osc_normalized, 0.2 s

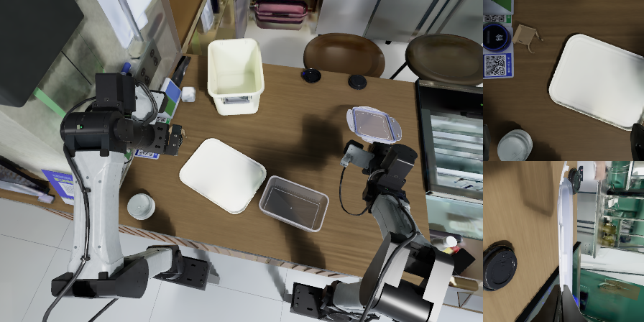R 458 -300 154, 89 -7 -44, 44 -2 90, 1. L 273 277 320, 49 1 -87, 1 -100 -1, 97. Camera -11 -10 873, 42 13 -90, 22 -98 -4

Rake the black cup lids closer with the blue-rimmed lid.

[0.103, 0.047, -0.012, -0.004, -0.025, -0.011, 1.00, 0.000, 0.000, 0.000, 0.000, 0.000, 0.000, -0.99]
